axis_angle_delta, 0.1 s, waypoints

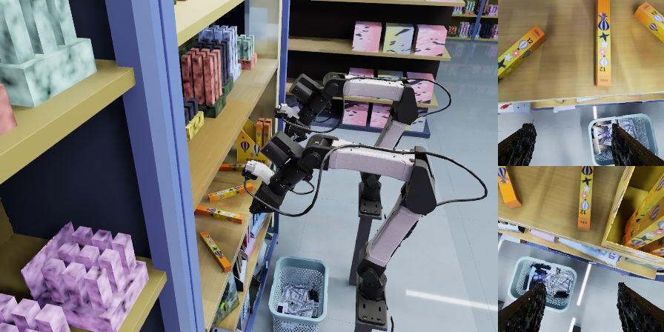R 316 -168 122, 54 18 -82, 28 -96 -2, 57. L 337 199 114, 60 -6 -80, -8 -100 2, 57. Camera 147 1055 783, 21 -82 -53, -97 -24 0

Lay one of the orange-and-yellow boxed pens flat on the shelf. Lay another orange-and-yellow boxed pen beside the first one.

right position: 2.1 2.8 0.1; rotation: 0.20 -0.88 0.42 7.1; gripper: 5.6
left position: 3.1 -1.7 -0.3; rotation: -0.12 -0.95 0.27 4.9; gripper: 5.6
